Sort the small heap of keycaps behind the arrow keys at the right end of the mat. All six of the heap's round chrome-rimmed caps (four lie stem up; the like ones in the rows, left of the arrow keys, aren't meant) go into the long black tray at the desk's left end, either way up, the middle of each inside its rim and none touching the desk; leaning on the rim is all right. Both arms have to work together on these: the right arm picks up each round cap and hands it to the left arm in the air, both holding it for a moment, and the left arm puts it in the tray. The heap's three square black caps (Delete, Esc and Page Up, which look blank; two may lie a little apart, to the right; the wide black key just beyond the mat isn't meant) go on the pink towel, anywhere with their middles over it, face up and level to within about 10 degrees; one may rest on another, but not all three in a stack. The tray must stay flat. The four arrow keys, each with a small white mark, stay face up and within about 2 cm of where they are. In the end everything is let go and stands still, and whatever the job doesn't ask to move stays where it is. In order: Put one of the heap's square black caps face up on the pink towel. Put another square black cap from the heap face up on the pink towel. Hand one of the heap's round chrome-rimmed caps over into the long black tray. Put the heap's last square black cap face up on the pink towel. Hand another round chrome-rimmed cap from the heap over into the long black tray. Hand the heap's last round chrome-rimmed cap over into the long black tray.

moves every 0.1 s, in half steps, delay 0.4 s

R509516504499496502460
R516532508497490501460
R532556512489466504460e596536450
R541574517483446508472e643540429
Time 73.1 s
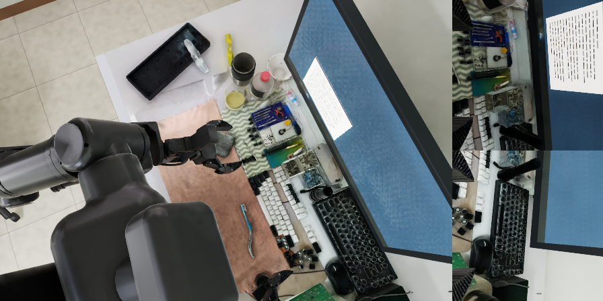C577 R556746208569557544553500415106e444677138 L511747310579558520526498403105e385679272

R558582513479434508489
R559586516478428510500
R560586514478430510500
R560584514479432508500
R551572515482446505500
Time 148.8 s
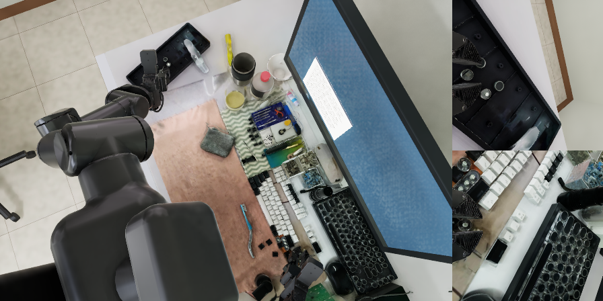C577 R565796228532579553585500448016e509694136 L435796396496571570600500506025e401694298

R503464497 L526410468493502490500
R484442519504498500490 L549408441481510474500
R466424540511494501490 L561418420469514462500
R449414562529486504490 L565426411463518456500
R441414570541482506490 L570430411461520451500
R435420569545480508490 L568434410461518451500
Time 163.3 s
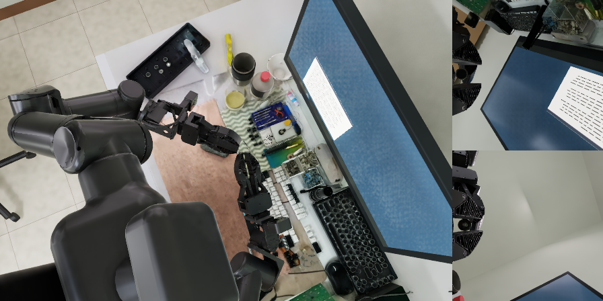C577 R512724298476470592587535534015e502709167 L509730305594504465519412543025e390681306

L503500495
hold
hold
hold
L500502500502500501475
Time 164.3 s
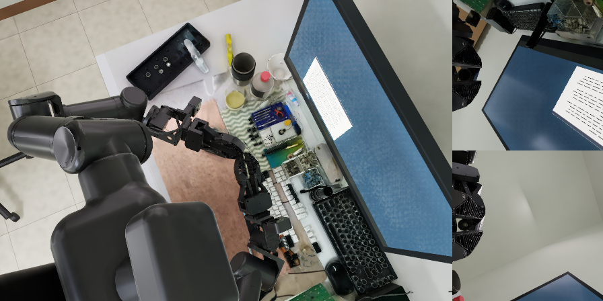C577 R512724298476470592587535534015e502709167 L512728300594503466519412543016e390682303

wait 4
R500498500500500500525
R500498500500500500525
R500500500500500500522
R500504500497500501509
R504500491 L491506516
R509494480 L481512531
R518498460498502499500 L459530560507498508490
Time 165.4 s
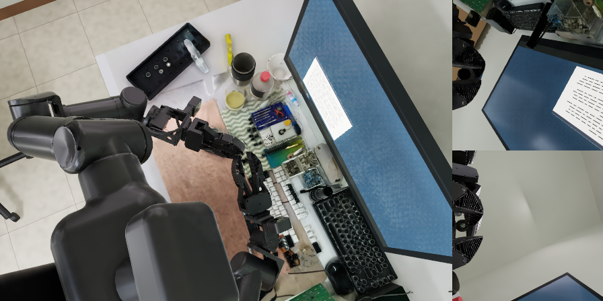C577 R511723298476469592587535534030e502709167 L512728300594504466519412543015e390682303

R524502443496504500500 L439542580513494515490
R532510422483514499500 L418552597526488530490
R535516410473522496500 L406556600537484544490
R528520401468524494500 L402552598543482551490
R528520401465528495500 L403548596543482551490
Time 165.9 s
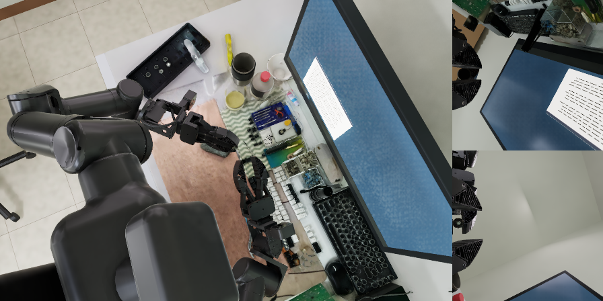C577 R514722293477471593587535533039e503707161 L506732307594507466522411541015e389679306

R528520401463528494500 L406546593543482551490
R526520402463528494500 L408546594543482551490
R526522402463528494500 L409544592544482549490
R523524403462528496500 L412544591542482548490
R525524403462528496500 L412544590542480548490
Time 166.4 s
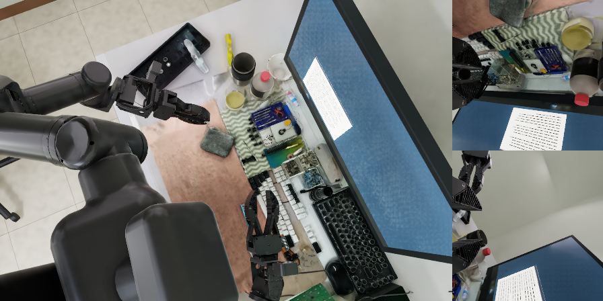C577 R525727270498497600593536503039e504693134 L483747332584552489554417516015e379665301

R524522405463528494500 L417544589542482548490
R526524406463528494500e519422465 L421546585542482548490
R526526406462528496500e521428474 L423548586542482548490
R525526408464528497500 L425554582540482547490
R524524410465526495500 L425558582540482547490
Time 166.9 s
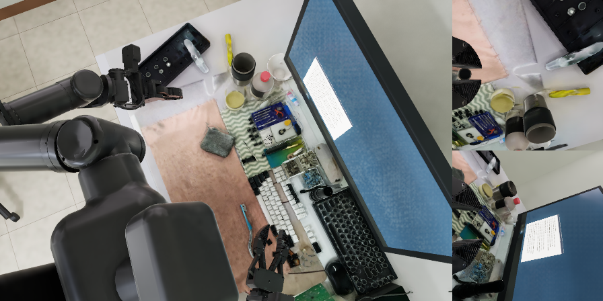C577 R533733248524526594591527469039e508673116 L460759355554581524583444501015e375661291

R521522422473520496500 L430568576532486537490
R518518433481514498500 L438576568523488526490
R515514448489508499500 L454574547513492515490
R510512459493502501500 L480572524505498504490
R507512470 L491550509
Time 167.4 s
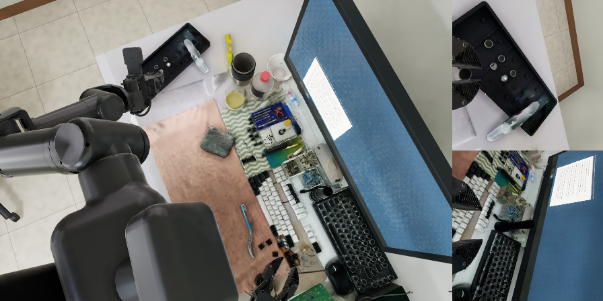C577 R543740222550553568578505438039e515655110 L436773380506576564600490503015e382675289

R505508480 L497532503
R501506489 L502514501
R498504495 L500506500
R497504497
R497502497
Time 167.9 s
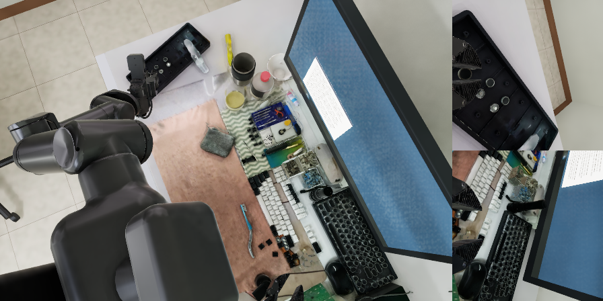C577 R546742212554557562575500434039e520648110 L427788388496571571600500506015e391687292

R497502497
R496504498
hold
hold
hold
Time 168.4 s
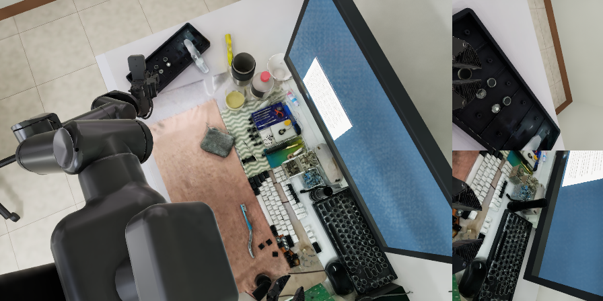C577 R547742211554557562575500434039e520648110 L428790389496571571600500506015e392688292

hold
L500506500
L500512500
L501512498
L501512498
L500514500
L501514498
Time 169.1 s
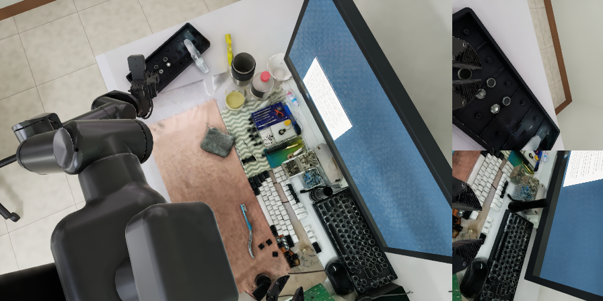C577 R547743211554557562575500434039e520648110 L427791389496571571600500506015e393688293

L501514498
L501514498
L500510500
L500506500
L500506500
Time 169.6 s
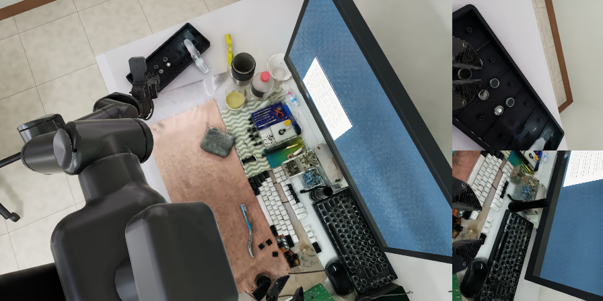C577 R547743211554557562575500434039e520648110 L427794389496571571600500506015e395690293

L501504498e499498511
Le498496510
hold
L496502498
L496502500
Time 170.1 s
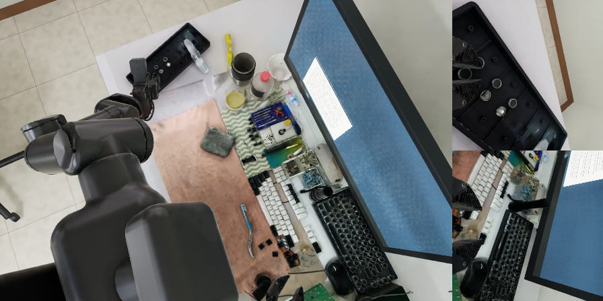C577 R547743211554557562575500434039e520648110 L428796389496571571600499506015e396691293

hold
hold
hold
L501500498499500502514
L501500498499500502512
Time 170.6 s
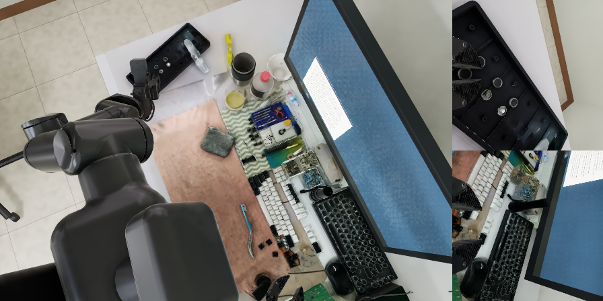C577 R547743211554557562575500434039e520648110 L428796389496571571600499506015e396691294

L503498499500500500510
hold
hold
hold
hold
L500486500
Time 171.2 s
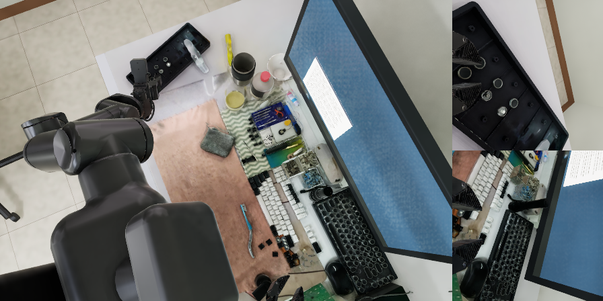C577 R547743211554557562575500434039e520648110 L427796389495571571600500506025e396690294

L500472500
L500442496
L500416491
L502406472
L504408453
L504432449
L502450457
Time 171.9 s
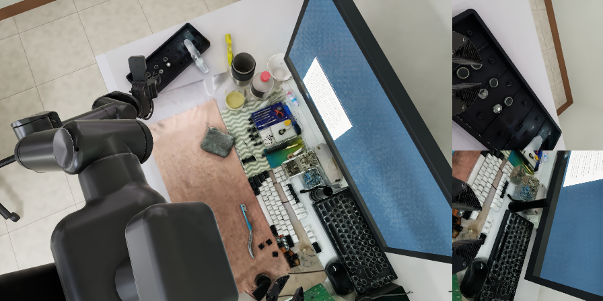C577 R547743211554557562575500434039e520648110 L428790388495571570600500507025e392687294

L499470473
L499480484
L500490496
L500496500e497492507
Le498494510
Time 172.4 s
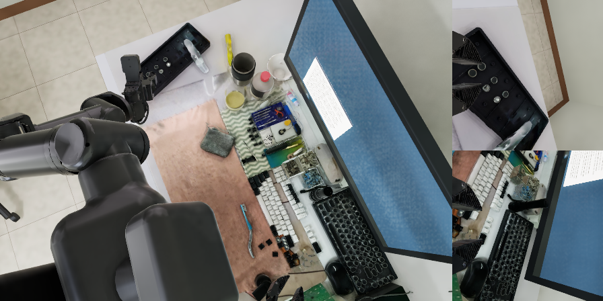C577 R547743211554557562575500434039e520648110 L429771378495571570600500507025e381674287

hold
hold
hold
hold
hold
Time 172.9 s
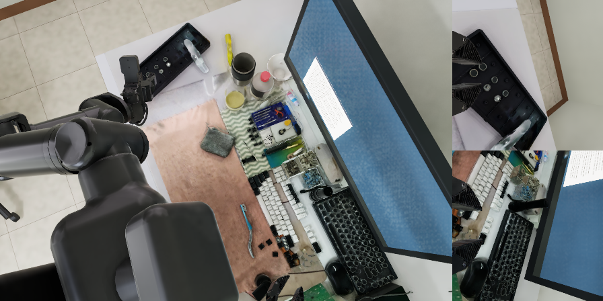C577 R547743211554557562575500434039e520648110 L429768377496571571600500506025e380672287

hold
hold
hold
hold
hold
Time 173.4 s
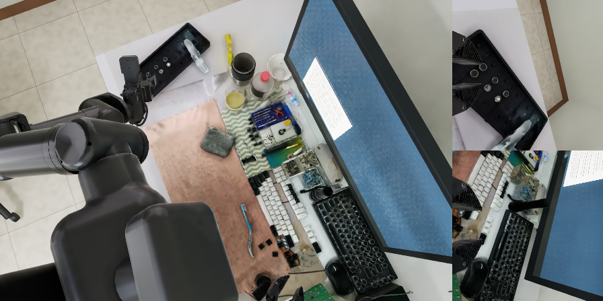C577 R547743211554557562575500434039e520648110 L428769376495571571600500506025e380672287

hold
hold
hold
hold
hold
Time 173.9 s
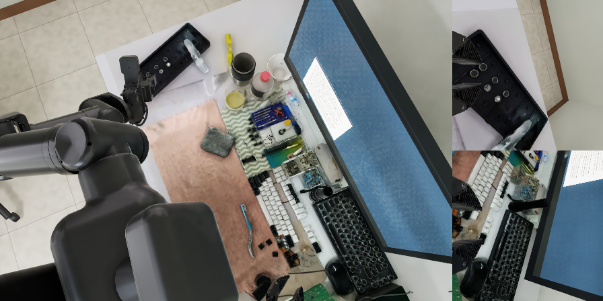C577 R547743211554557562575500434039e520648110 L428769377495571571600500506025e380672287

done
